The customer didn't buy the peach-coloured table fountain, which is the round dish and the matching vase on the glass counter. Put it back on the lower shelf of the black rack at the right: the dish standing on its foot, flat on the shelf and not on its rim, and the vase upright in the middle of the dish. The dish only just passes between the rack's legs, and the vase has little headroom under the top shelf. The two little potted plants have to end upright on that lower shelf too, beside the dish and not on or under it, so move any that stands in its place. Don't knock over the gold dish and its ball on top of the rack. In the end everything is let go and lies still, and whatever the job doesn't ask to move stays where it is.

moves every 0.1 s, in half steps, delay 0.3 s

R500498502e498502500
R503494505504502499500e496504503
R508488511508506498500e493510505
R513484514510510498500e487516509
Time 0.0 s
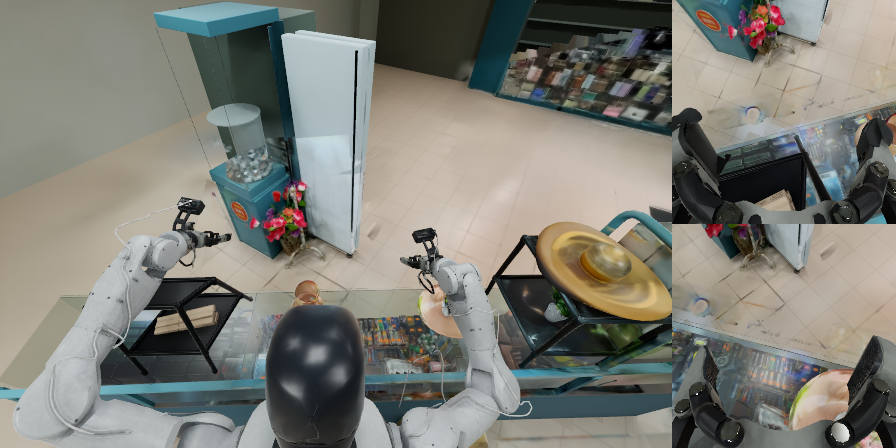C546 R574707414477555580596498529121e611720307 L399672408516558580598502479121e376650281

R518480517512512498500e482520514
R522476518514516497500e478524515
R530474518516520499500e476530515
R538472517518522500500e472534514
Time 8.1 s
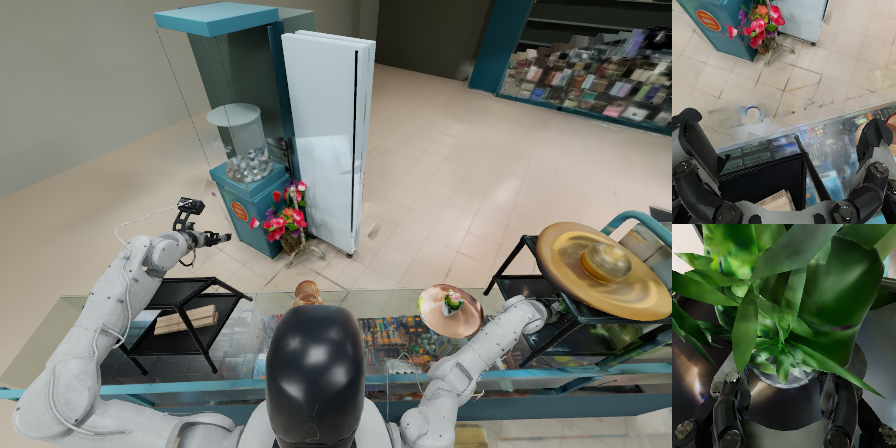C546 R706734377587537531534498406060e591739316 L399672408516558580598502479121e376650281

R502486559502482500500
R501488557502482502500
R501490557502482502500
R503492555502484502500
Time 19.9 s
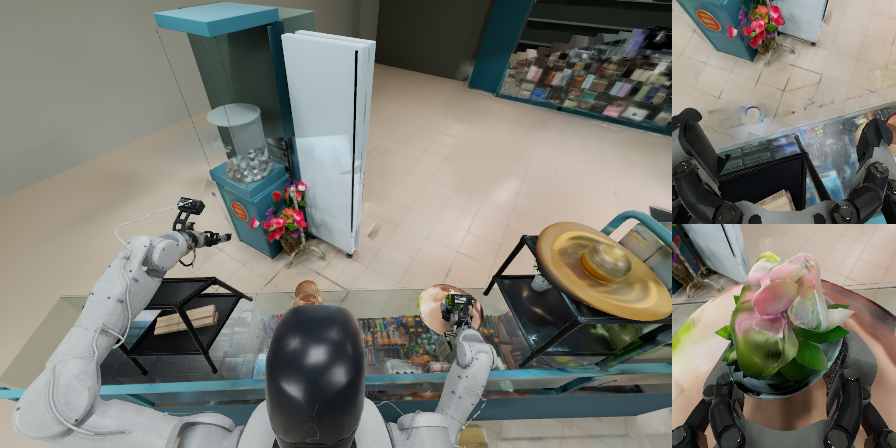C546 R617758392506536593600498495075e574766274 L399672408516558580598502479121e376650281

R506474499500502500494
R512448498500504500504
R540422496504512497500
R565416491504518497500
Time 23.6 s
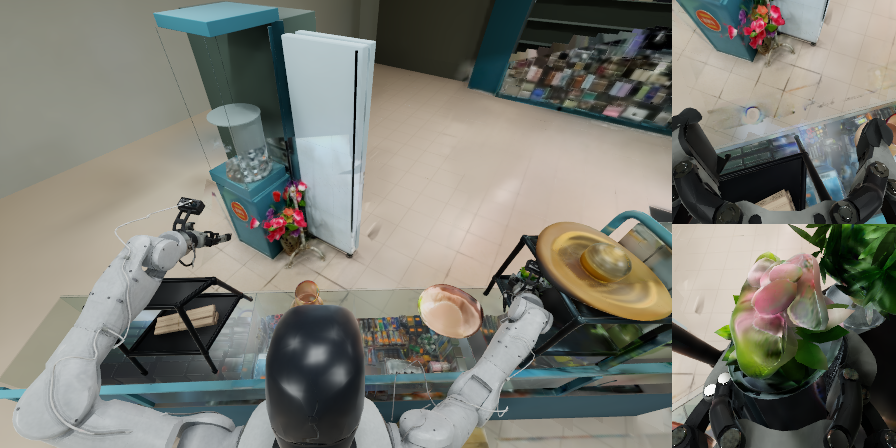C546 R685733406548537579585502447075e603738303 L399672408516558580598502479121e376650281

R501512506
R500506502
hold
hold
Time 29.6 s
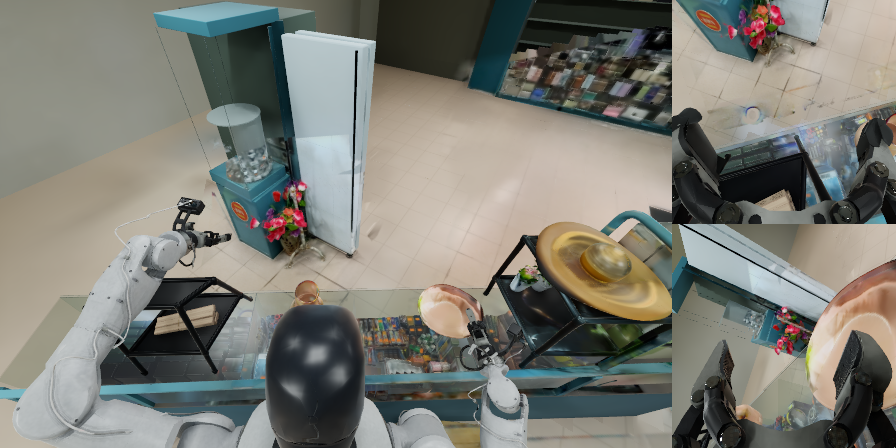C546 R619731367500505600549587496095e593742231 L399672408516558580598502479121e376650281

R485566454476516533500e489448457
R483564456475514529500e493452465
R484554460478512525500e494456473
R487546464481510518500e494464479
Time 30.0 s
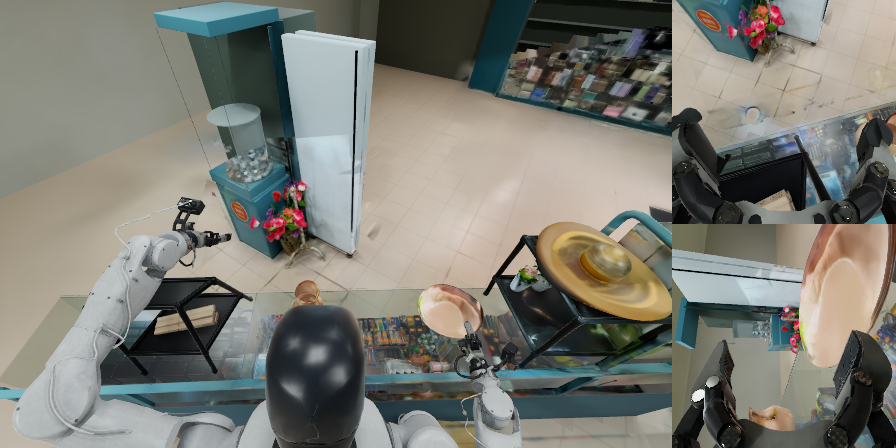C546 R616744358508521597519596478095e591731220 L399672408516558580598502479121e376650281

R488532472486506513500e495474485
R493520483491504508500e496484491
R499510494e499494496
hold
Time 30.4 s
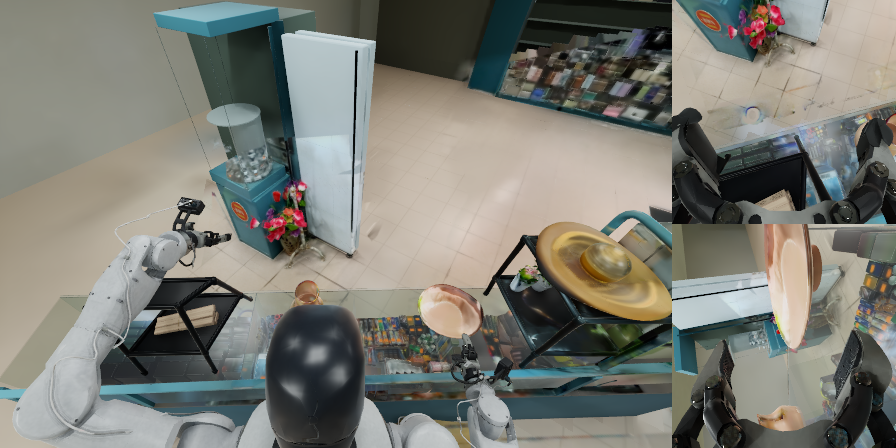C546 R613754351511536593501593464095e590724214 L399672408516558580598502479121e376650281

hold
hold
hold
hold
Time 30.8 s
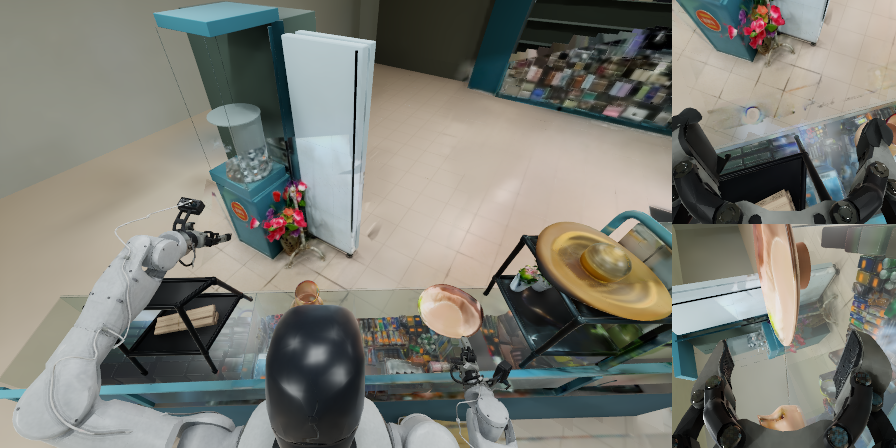C546 R613755349512538592498592462095e590722214 L399672408516558580598502479121e376650281

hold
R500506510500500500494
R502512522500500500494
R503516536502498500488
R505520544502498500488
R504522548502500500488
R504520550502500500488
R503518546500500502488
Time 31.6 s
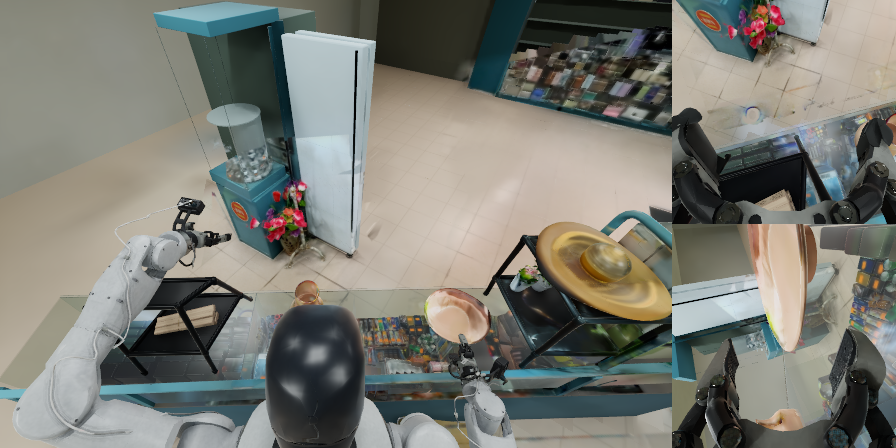C546 R613758353511539591498592461087e593724217 L399672408516558580598502479121e376650281

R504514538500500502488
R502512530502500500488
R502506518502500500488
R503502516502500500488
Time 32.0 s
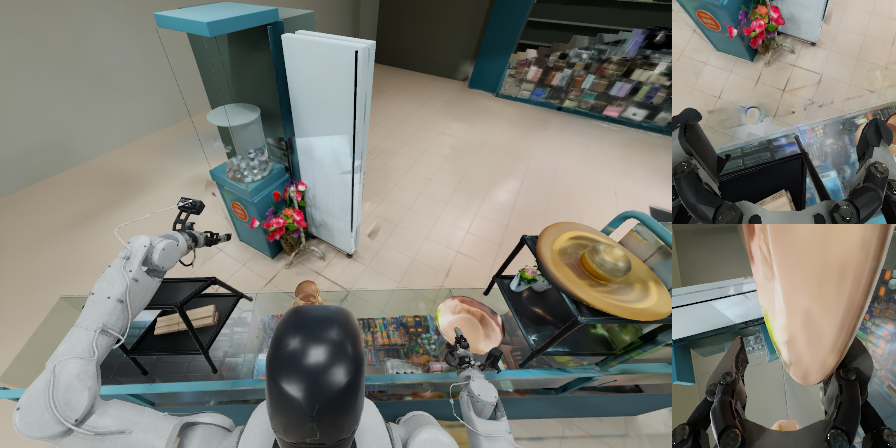C546 R614763363511539591498592461068e600729226 L399672408516558580598502479121e376650281

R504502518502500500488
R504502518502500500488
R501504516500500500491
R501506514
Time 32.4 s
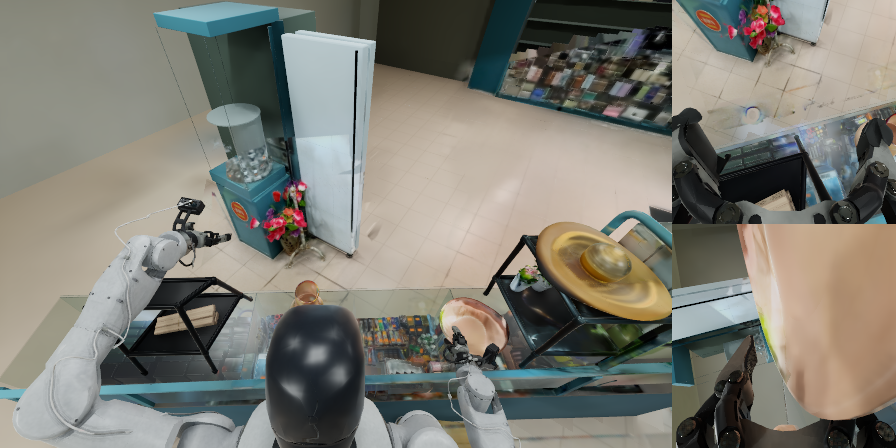C546 R614766367511539591498592461051e602730230 L399672408516558580598502479121e376650281

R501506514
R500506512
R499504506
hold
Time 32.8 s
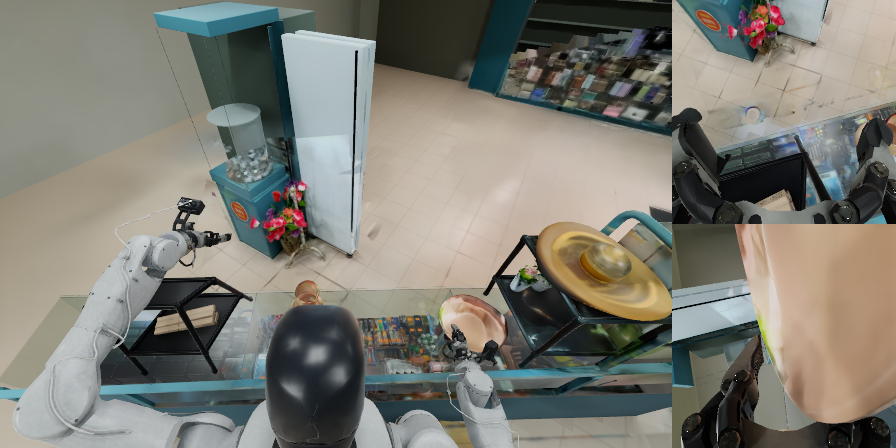C546 R615766370511538592498592461041e604731232 L399672408516558580598502479121e376650281

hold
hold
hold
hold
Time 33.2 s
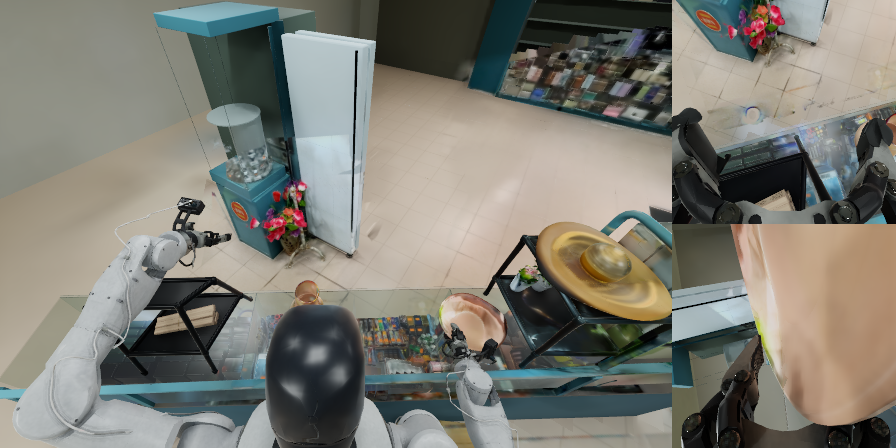C546 R615767371511539592498592461041e605731233 L399672408516558580598502479121e376650281

hold
R495498487
R491496473
R491492457
R490488449
R499486445502504498500
R507484444502508498500
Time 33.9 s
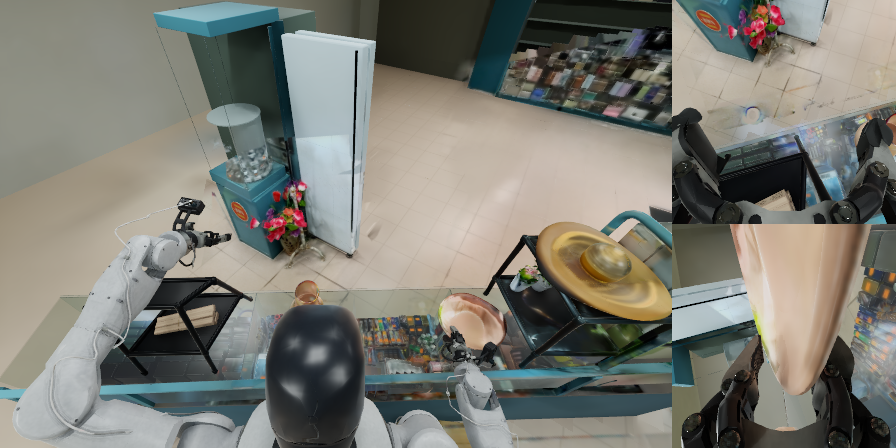C546 R613767368510539591497592461041e602731230 L399672408516558580598502479121e376650281

R520484445502512498500
R529482449502514498500
R533480453500516498500
R533478453500518498500
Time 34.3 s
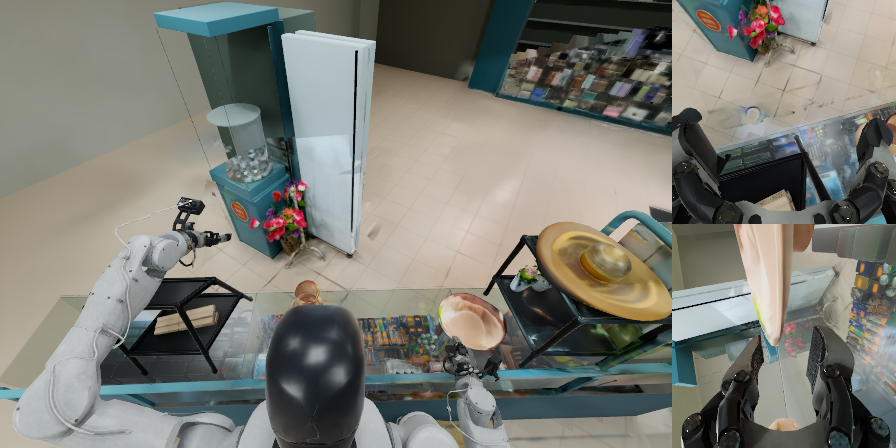C546 R613765357514538591496592462041e595727220 L399672408516558580598502479121e376650281

R541486469502518498500
R548492484502518498500
R544500516500514498500
R534508538500510498500
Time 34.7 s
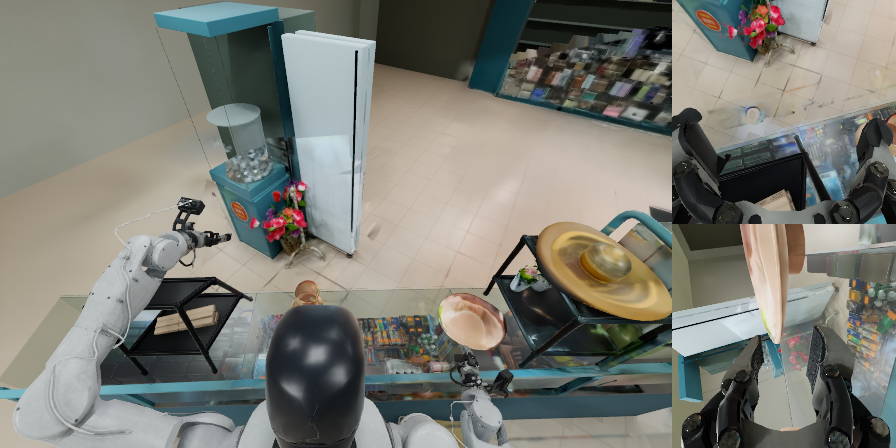C546 R619762347524538589492592463041e588725214 L399672408516558580598502479121e376650281

R515502532
R511506526
R514510530
R515508532
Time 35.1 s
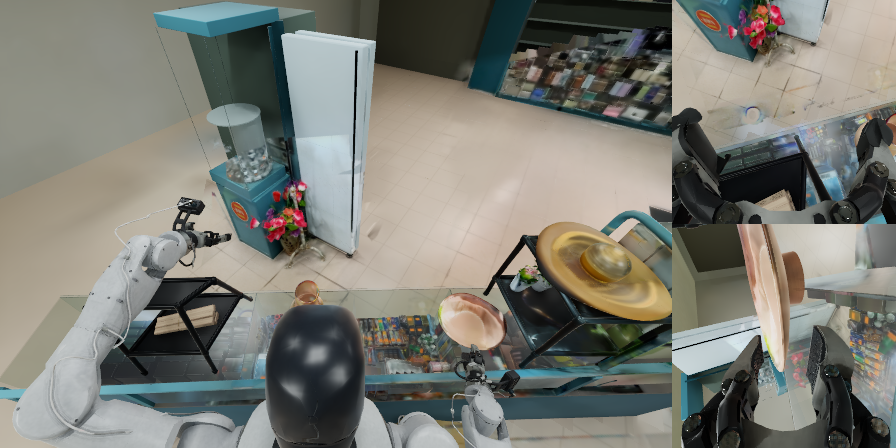C546 R626763350532538587489592463041e590729217 L399672408516558580598502479121e376650281

R508502519
R507502515
R509504515
R509502516
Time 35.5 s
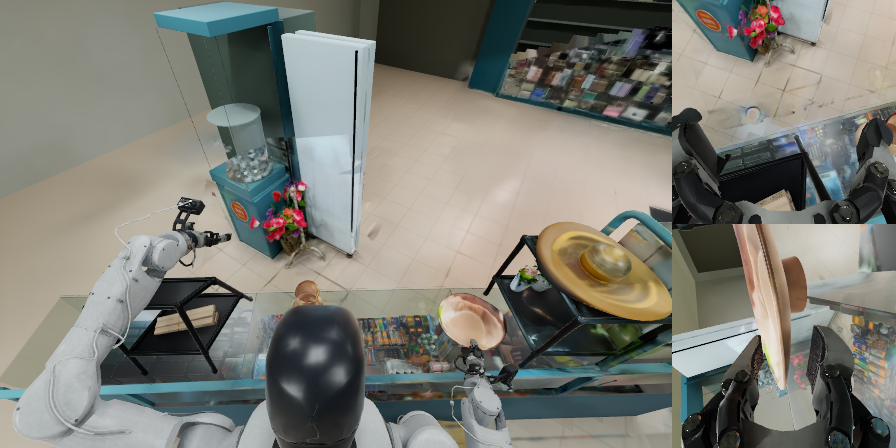C546 R628765356532538587489592464041e594732222 L399672408516558580598502479121e376650281

R507502515
R507502513
R507502513
R509502513
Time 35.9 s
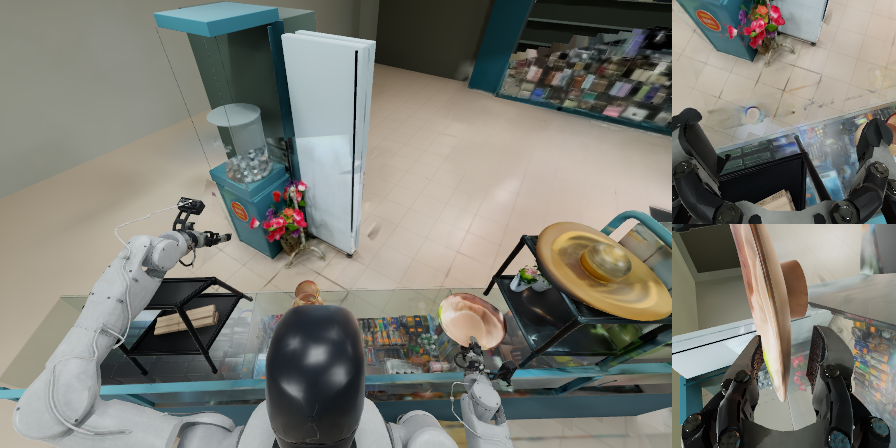C546 R630766358532538587489592463041e596733225 L399672408516558580598502479121e376650281

R506498509
R505496503
R502494502
R502496502
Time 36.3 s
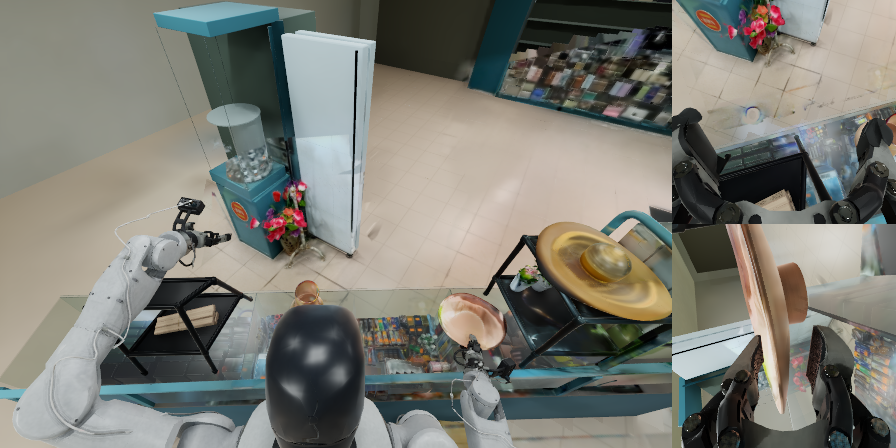C546 R630768361532538587489592463041e597734227 L399672408516558580598502479121e376650281

R502496502
R502494502
R502496502
R502496500
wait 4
R500500500500500500460
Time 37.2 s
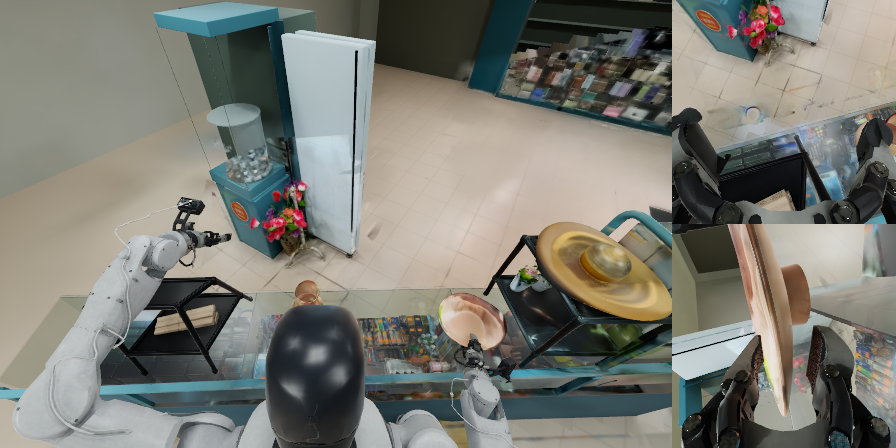C546 R631767361533538587489593464041e598734227 L399672408516558580598502479121e376650281

R500500500500500500460
R500500500500500500474
R500500500500500500492
R500498502502500500493
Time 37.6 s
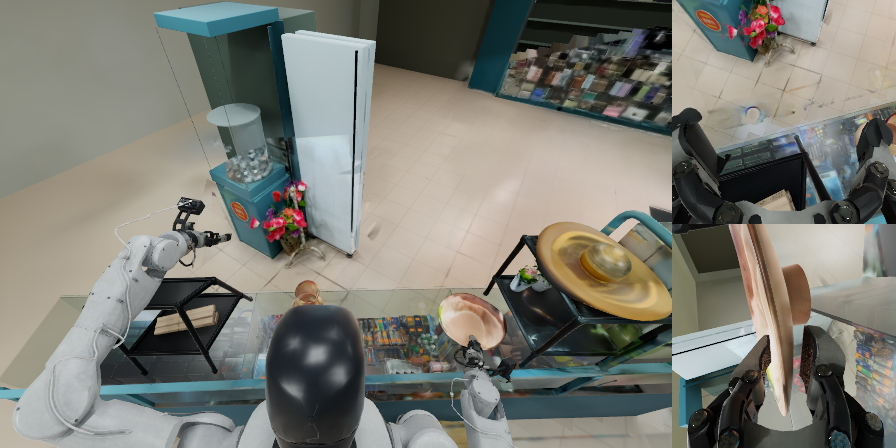C546 R631767361533538587489593464017e598734227 L399672408516558580598502479121e376650281

R500498502502500500493
R500484502
R498468500
R475432507506500499493
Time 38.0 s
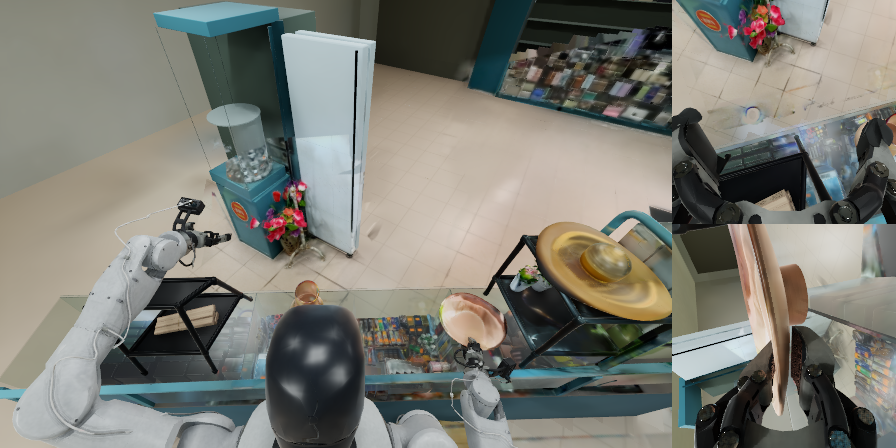C546 R631767361533538587489592463008e598734227 L399672408516558580598502479121e376650281

R454404515507500496493
R460384522509494496493
R479374527509492496493
R501368524509494496493
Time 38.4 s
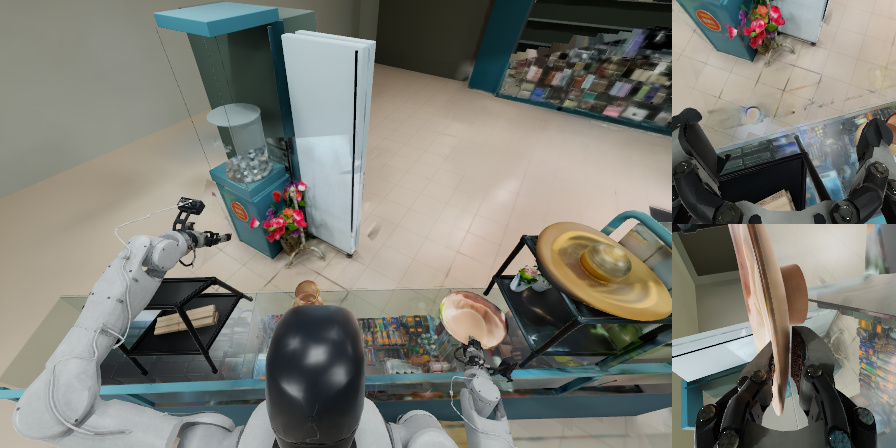C546 R628761361533539586489592463008e597734227 L399672408516558580598502479121e376650281

R506368521511494496493
R516368517511496494493
R521370514509496494493
R525370513509498494493
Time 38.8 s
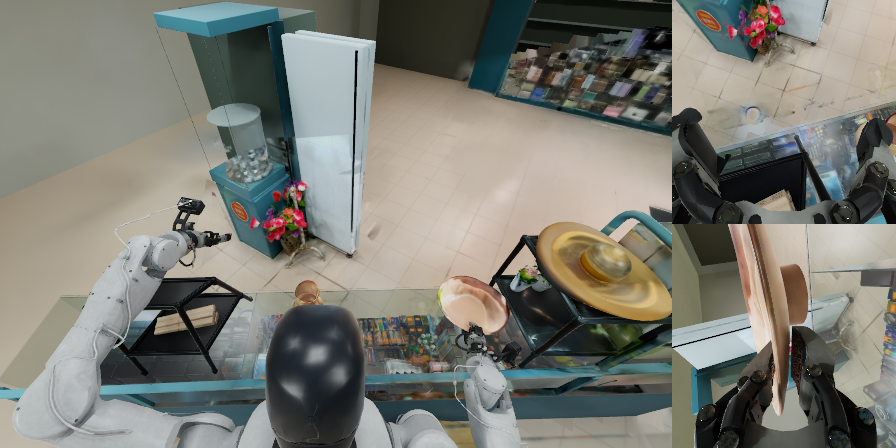C546 R624739365529536589490593465008e601734231 L399672408516558580598502479121e376650281

R531370512509500494493
R520416506507500496493
R509462502505500497493
R502494502e504492497
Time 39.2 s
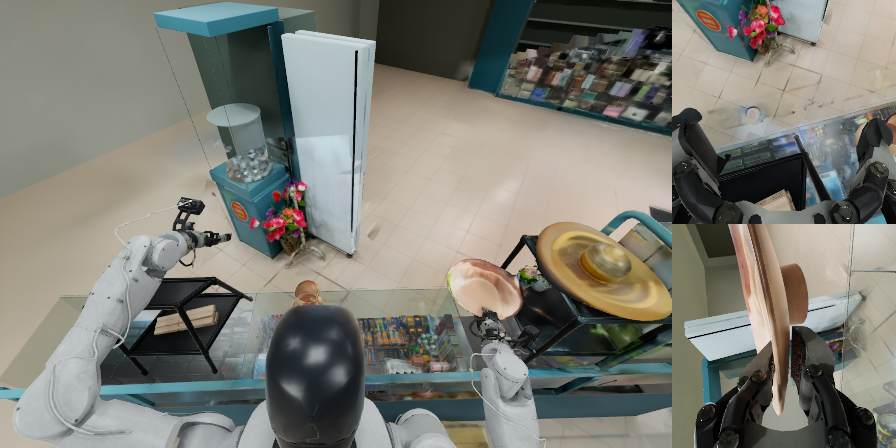C546 R627718367527533590493594468008e607733238 L399672408516558580598502479121e376650281

R502492502
R502490500
R502490500
R500492500
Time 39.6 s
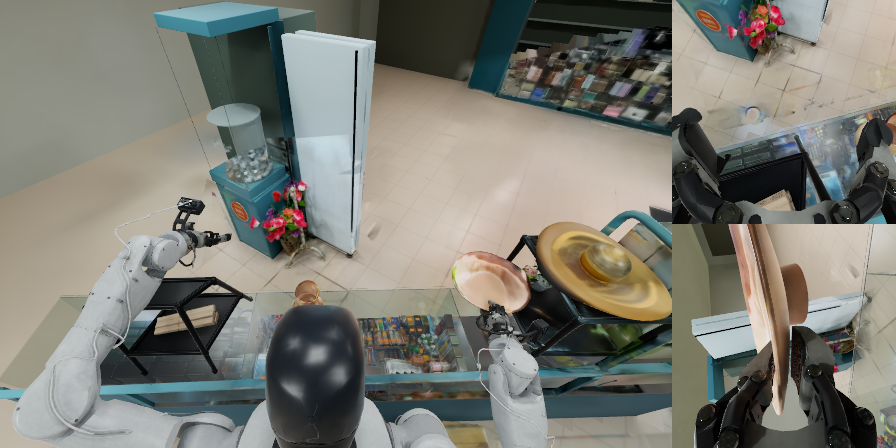C546 R629709368527531591494595469008e610731241 L399672408516558580598502479121e376650281

R500494500
hold
hold
hold
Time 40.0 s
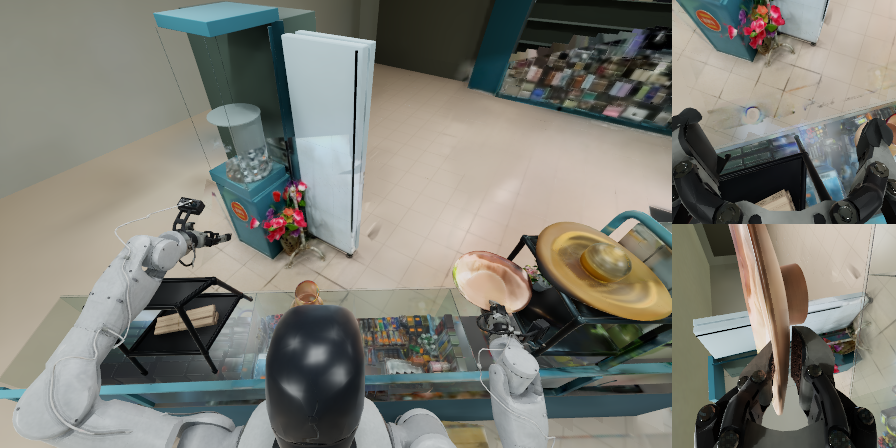C546 R629708368527530591495595470008e610730241 L399672408516558580598502479121e376650281

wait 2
R508502498500510500493
R518502496500520500493
R523502493498528498493
R525500493498532498493
R527500493498534498493
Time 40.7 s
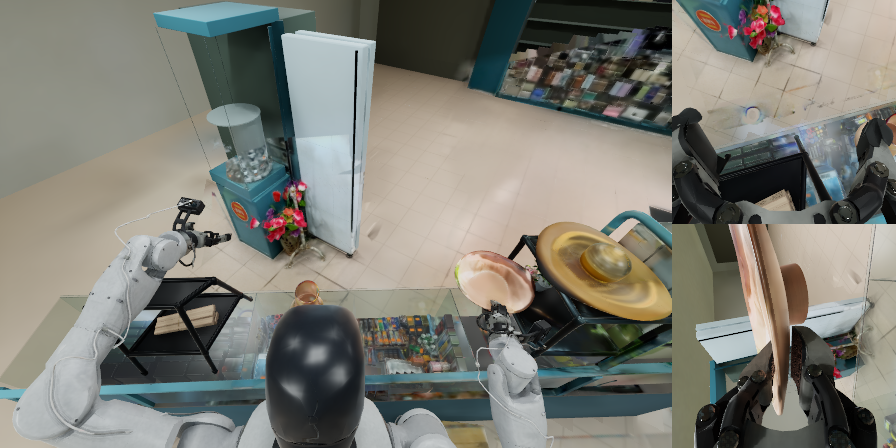C546 R631708367533530590493595471008e610730242 L399672408516558580598502479121e376650281

R527502493496534499493
R532502496496534499493
R536502497498534498493
R545504501498530498493
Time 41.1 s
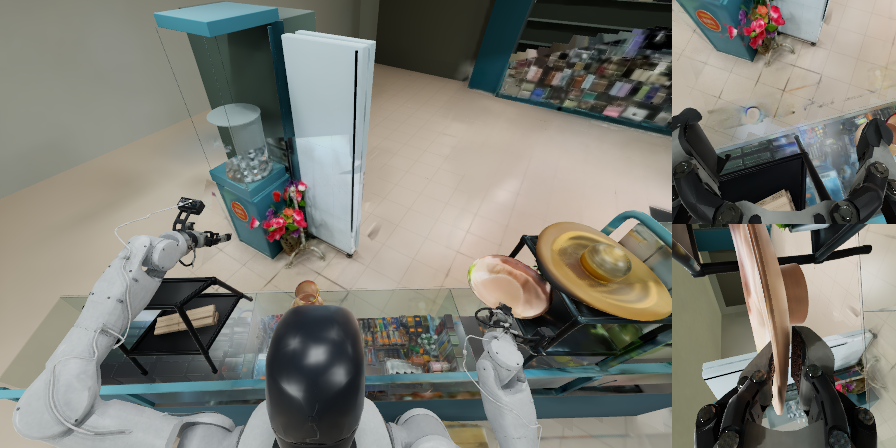C546 R638708365555531578486595472008e613729247 L399672408516558580598502479121e376650281

R550504506496524499493
R555502507496520499493
R557500509498516498493
R558500505498514498493
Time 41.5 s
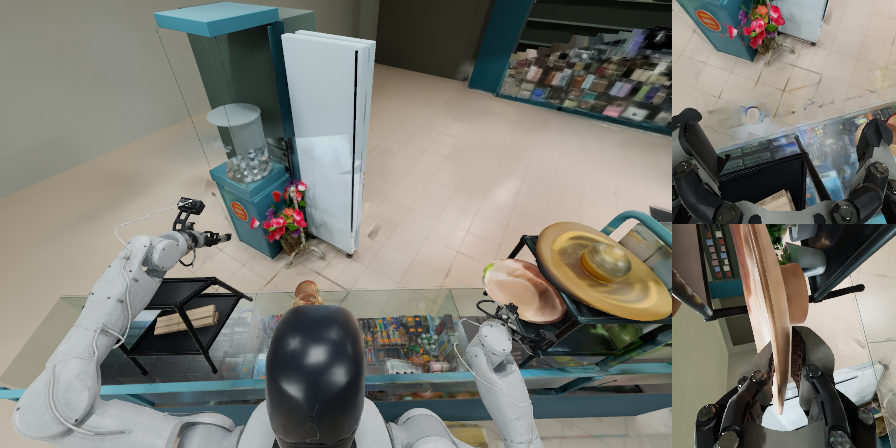C546 R647708364571532563480595475008e618724254 L399672408516558580598502479121e376650281

R559500500498514498493
R558500494498514498493
R557502491498514498493
R556500485500514498493
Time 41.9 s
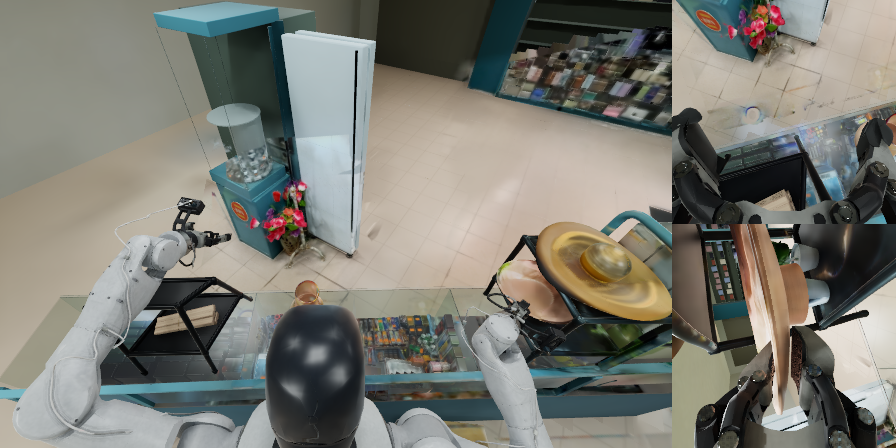C546 R658708365578532553477594477008e620720258 L399672408516558580598502479121e376650281

R555500479498514498493
R552500473498516500493
R551496469498516502493
R546502466499516506493
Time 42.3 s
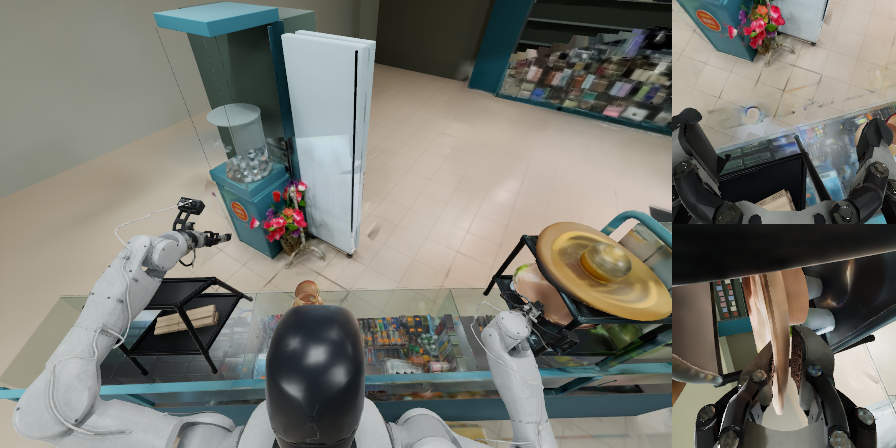C546 R670709363583532545475594479008e621718259 L399672408516558580598502479121e376650281

R542510465500514510493
R526530478499508506493
R514546487
R504560497
